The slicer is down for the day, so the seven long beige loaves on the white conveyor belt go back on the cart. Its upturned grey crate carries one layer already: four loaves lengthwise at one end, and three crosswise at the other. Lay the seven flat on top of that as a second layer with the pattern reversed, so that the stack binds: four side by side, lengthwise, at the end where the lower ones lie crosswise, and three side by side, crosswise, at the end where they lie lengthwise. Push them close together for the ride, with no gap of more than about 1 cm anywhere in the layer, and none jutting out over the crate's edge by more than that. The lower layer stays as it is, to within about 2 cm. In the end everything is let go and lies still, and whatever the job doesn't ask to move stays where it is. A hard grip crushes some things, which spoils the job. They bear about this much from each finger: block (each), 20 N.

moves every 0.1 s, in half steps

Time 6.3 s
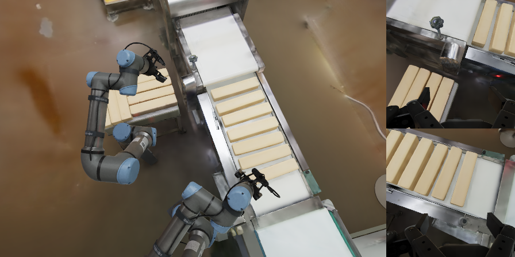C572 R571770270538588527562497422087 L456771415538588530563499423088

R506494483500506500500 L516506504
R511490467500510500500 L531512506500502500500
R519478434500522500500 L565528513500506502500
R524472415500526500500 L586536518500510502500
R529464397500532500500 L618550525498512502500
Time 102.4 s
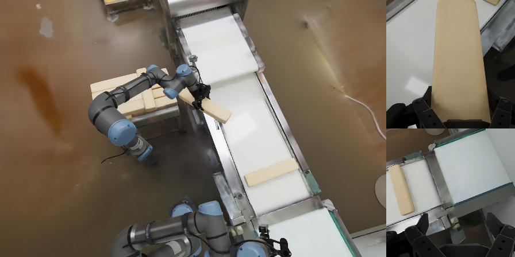C572 R581750206547588497498497400087 L518821391545585471446499416078

L368504589498532500500
L368502589498532500500
L368500589498530500500
L368502589500530500500
L368504591500530500500
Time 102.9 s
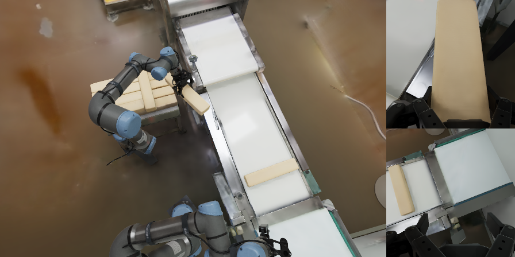C572 R581750206547588497498497400087 L489821411537584460427499431078

L368504591500532500500
L366504590498532502500
L368506591498532502500
L368512589498530500500
L371530587498530500500
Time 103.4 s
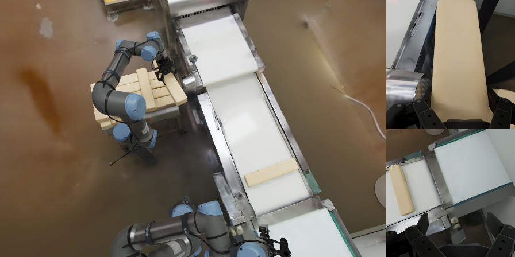C572 R581750206547588497498497400087 L459822431526584453413499451078

L373546585498528500500
L386578577498526502500
L398598568498524500500
L425630548498518500500
L443644532498512500500
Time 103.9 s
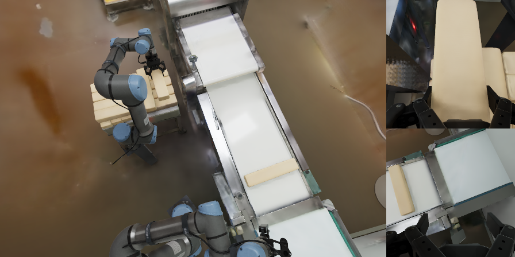C572 R581750206547588497498497400087 L437838447517584449405499467078

L472654512498506500500
L485650506
L496626497
L497602495
L499568494
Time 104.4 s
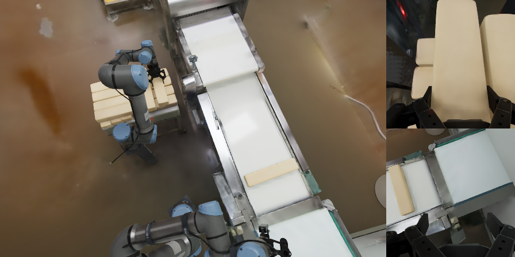C572 R581750206547588497498497400087 L434869449516585449405500470078

L499554494
L499538494
L499536494
L499524494
L499514494
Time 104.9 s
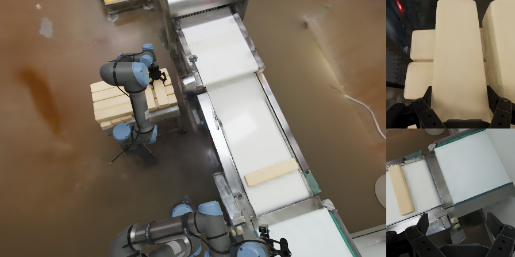C572 R581750206547588497498497400087 L434876449516585449405500470078

L499506494
L499504494
L499504494
L499504496
hold
hold
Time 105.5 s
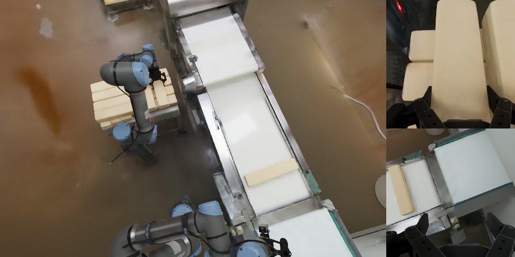C572 R581750206547588497498497400087 L434876449516584448405499470078

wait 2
L500498500497500504510
L500496500497500508510
L500490500493500523509
L500484500489500535500
L502478500485500546500
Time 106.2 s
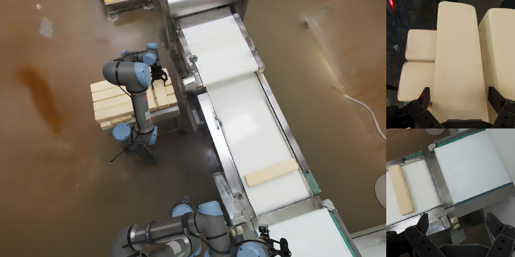C572 R581750206547588497498497400087 L433874448503583444406483470088

L502478500485500548500
L496482499488500541500
L488486498490500531500
L477492493496500516500
L471496492497500508500
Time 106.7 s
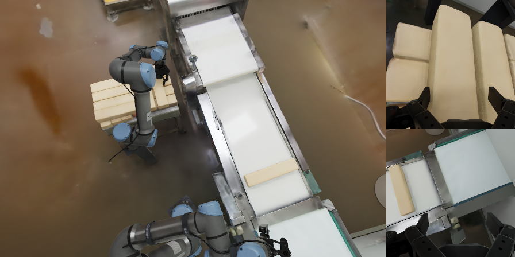C572 R581750206547588497498497400087 L432871448483576437413458473088

L469500490
L475498492
L487498494
L494498499
hold
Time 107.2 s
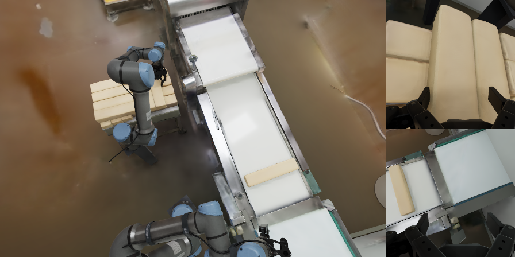C572 R581750206547588497498497400087 L427871446483576437413458473088

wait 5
L502494502
L508490503
L506474503
L506460503
L502426502
L504402503
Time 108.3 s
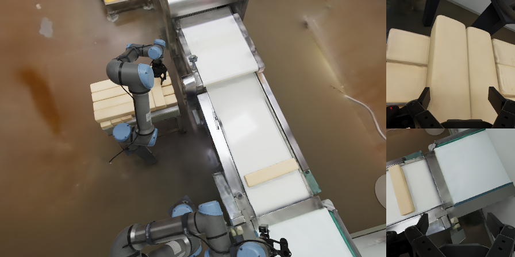C572 R581750206547588497498497400087 L428862446483575437414458473088

L518370490505498493500
L531358480506494489500
L560364458509488479500
L578380446510482475500
L605412426512478469500
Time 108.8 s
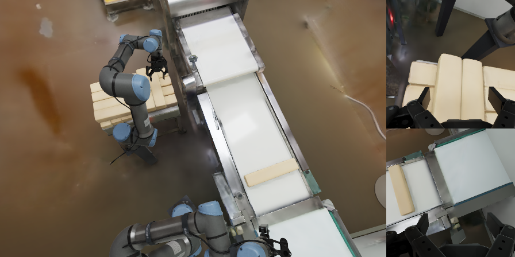C572 R581750206547588497498497400087 L439834439498580440411471464088

L615432417513474467500
L626464409514474470500
L626476407514472474500
L629492403513472480500
L629494403511470481500
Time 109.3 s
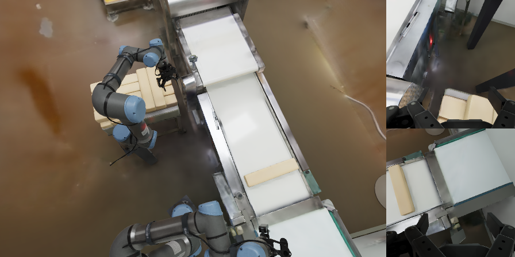C572 R581750206547588497498497400087 L467827418527583451418493444088

L629498403508472487500
L628498405505472491500
L628498405503472496500
L627498403501472496500
L627498403498472498500
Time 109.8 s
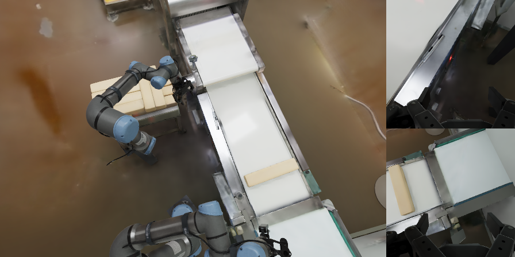C572 R581750206547588497498497400087 L495827397541583461432500427088

L627498403498472498500
L627498403500472500500
L625500402500472500500
L625502402498472500500
L625502402498472498500
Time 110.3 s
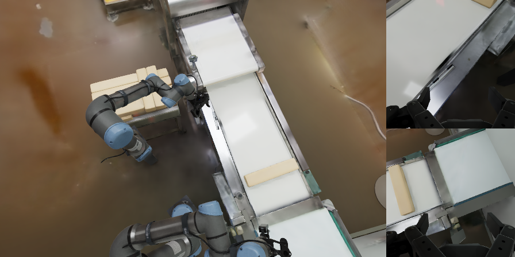C572 R581750206547588497498497400087 L524827376549582471450500414088

L627502403498472498500
L626498405500472498500
L626498405500472500500
L627498403500472500500
L627498403498472500500
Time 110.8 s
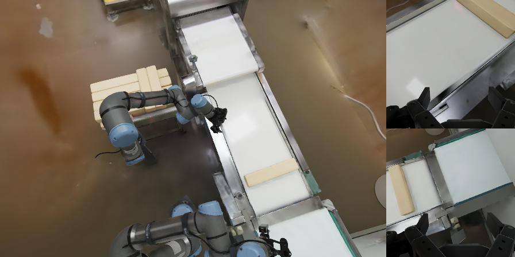C572 R581750206547588497498497400087 L552827354555582483470500405088

L627500403498472498500
L626500405500472498500
L626500405500472498500
L626498405500472498500
L625500402498472498500
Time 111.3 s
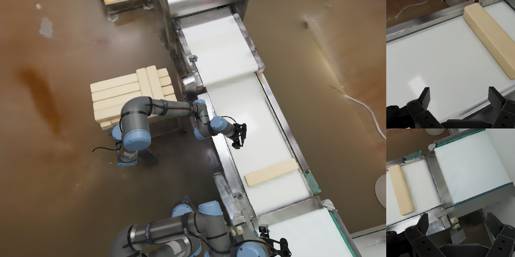C572 R581750206547588497498497400087 L580827333559581495492500400088

L625502402500472498500
L625506402500470500500
L627510403500470500500
L625514402500472500500
L622524404500474498500
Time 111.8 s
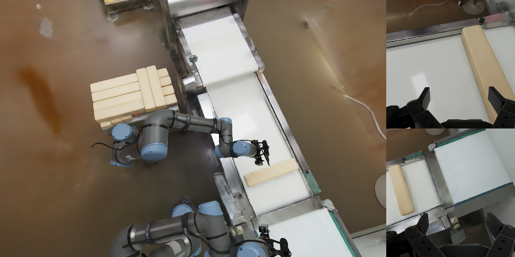C572 R581750206547588497498497400087 L608829312559580508514500401088

L620530404500474498500
L616550409500474498500
L611562413500474500500
L584582433500480500500
L562586450500486500500
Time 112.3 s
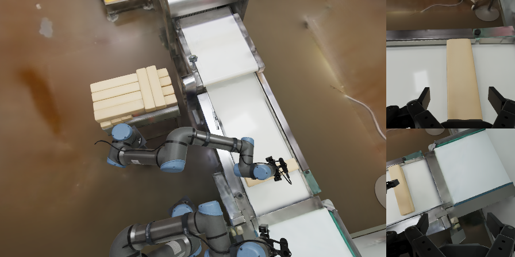C572 R581750206547588497498497400087 L632841294557580520532500405088

L528576474500494500500
L514556486
L501530494
L501516496
L501504496
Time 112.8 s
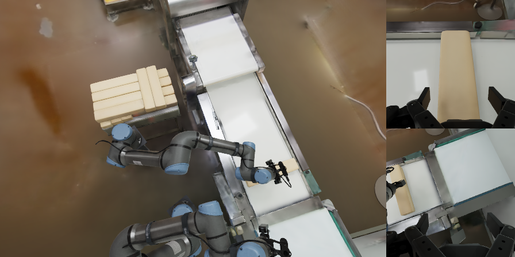C572 R581750206547588497498497400087 L635851292557580521534500406088

hold
hold
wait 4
L500516500
L500532500
L500546500
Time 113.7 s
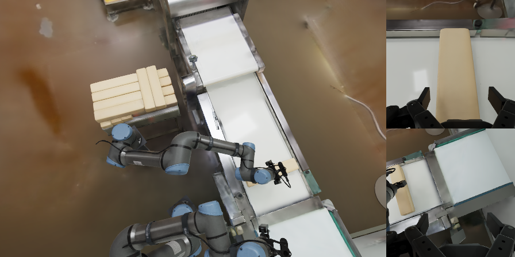C572 R581750206547588497498497400087 L635854291557580521534500406088

L498552502
L498550502
L498548500
L500542500
L500540500
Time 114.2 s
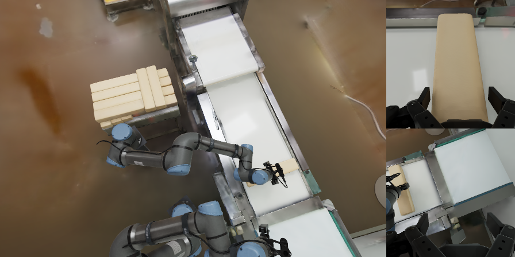C572 R581750206547588497498497400087 L635864291557580521534500406088

L500524500
L498512502
hold
hold
L502496500
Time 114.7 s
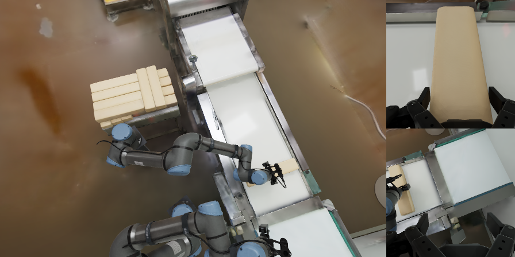C572 R581750206547588497498497400087 L635867292556580521534500406088

L502496500
L502496500
hold
hold
L500498500500500500493
L500498500500500500493
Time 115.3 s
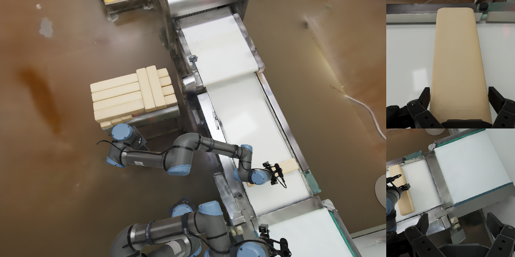C572 R581750206547588497498497400087 L635866291557580521534500406087

L500498500500500500493
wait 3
L500488500
L500478500
L500456500
L502442500
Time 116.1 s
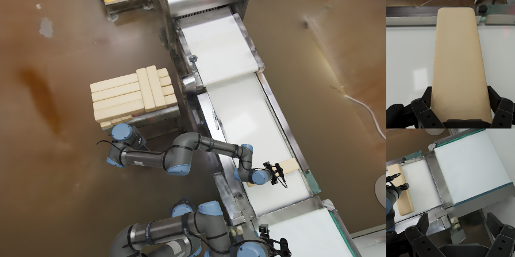C572 R581750206547588497498497400087 L635862292556580521534500406081

L502420500
L502410500
L502420500
L502440500
L502470500
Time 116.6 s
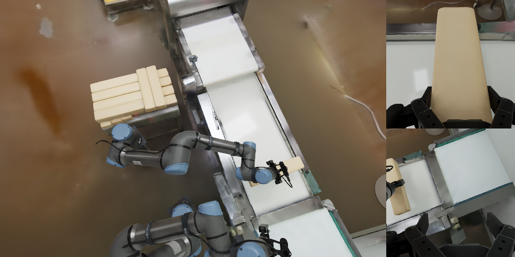C572 R581750206547588497498497400087 L635847291556580521534500406081

L502484500
L502494500
hold
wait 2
L500480502
L497464504
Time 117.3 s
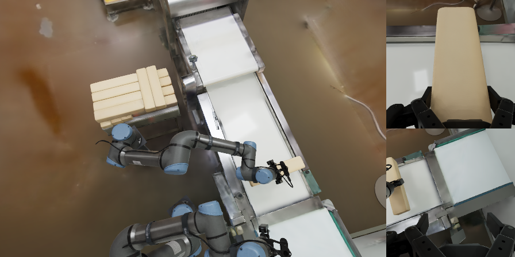C572 R581750206547588497498497400087 L635845292556580521534500406081

L483432518500504500500
L471412532500508498500
L439406562500518498500
L418416579498522498500
L394436596498528500500
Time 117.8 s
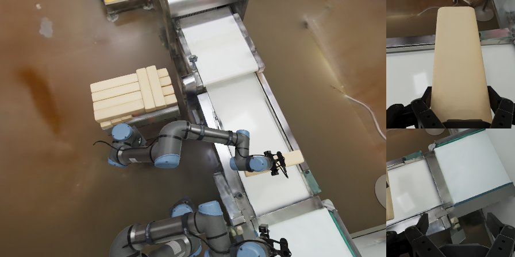C572 R581750206547588497498497400087 L625829301558580515525500403081

L389446598498528500500
L381468601500530500500
L379474600500528498500
L377486598500528498500
L376490596500530498500
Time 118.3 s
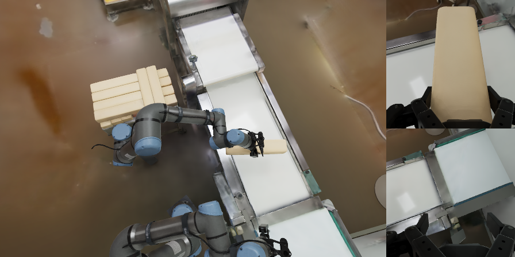C572 R581750206547588497498497400087 L596821325561579500501499400081

L374496593500530500500
L372498593500530500500
L372498591500528500500
L372500591500528500500
L370500591500528500500
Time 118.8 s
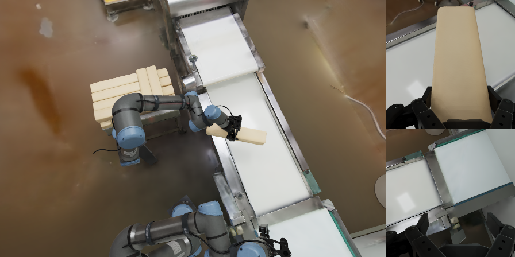C572 R581750206547588497498497400087 L567821346559579486478499402081

L370500591498528500500
L370500591498530498500
L370500589498530498500
L370500591500530500500
L370500591500528500500
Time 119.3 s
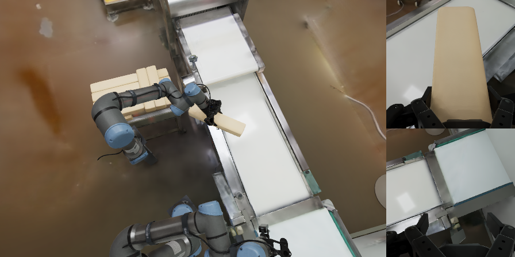C572 R581750206547588497498497400087 L538820366555579472457499410081

L372500593500528500500
L372502593500528498500
L376500596500530500500
L375502598500530500500
L377498600498530500500
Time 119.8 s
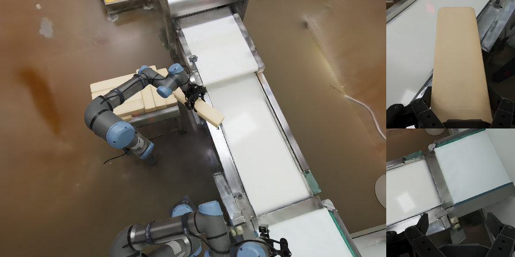C572 R581750206547588497498497400087 L512821385548579462439499421081

L377500602500530500500
L380498606500530500500
L384502609500530500500
L387502612498530500500
L389502614498530500500
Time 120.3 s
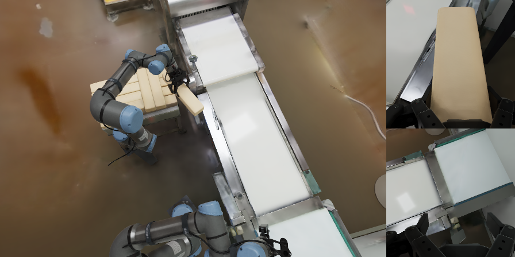C572 R581750206547588497498497400087 L483820412537579450421499439081

L393506618498532500500
L394510621498532500500
L404530622498532500500
L410544621498530500500
L426578613500526500500
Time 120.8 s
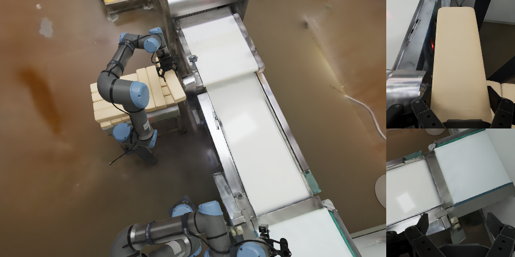C572 R581750206547588497498497400087 L461826439524578443408499460081

L433598602500524500500
L455630575498516500500
L466642558498512500500
L484652528498506500500
L490648513
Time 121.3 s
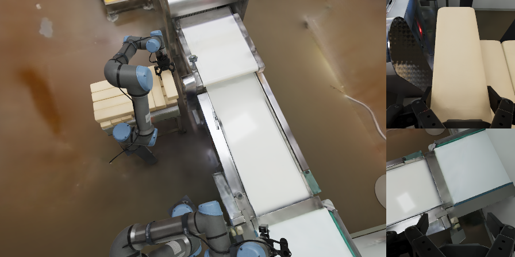C572 R581750206547588497498497400087 L452854453518578441405499470081

L498624500
L498602500
L500570498
L499552496
L501536496
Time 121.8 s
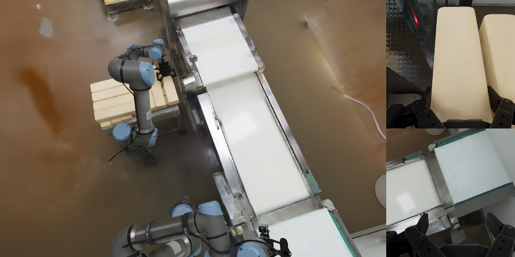C572 R581750206547588497498497400087 L452872454518578440404499470081

L501534496
L500524498
L501512496
L501504496
L501504496
L501504496
L501504496
hold
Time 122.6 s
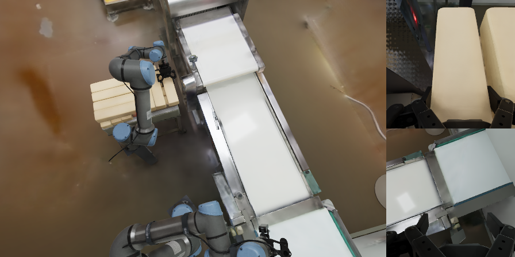C572 R581750206547588497498497400087 L452876453518578440404499470081

hold
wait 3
L500498500499500504507
L498496500497500508507
L498488502493500523507
L498484502489500535500
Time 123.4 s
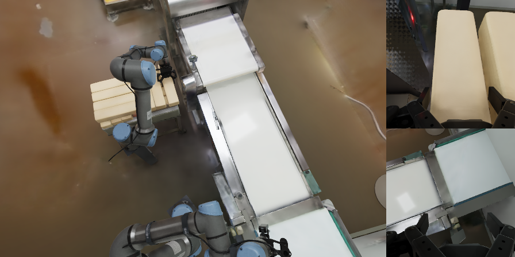C572 R581750206547588497498497400087 L452875453514577438405494470088

L500478502487502547500
L500478502485502548500
L496480501488500541500
L490486499492500531500
L478494495496500514500
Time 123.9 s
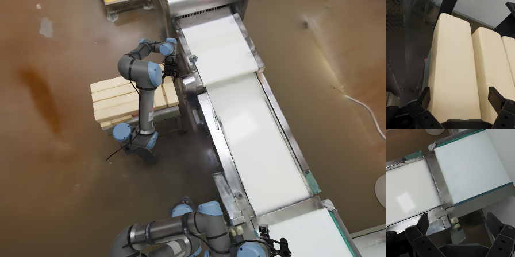C572 R581750206547588497498497400087 L451871453489572431412461473088

L471498494499500506500
L469500494
L473498494
L486498498
L492498499
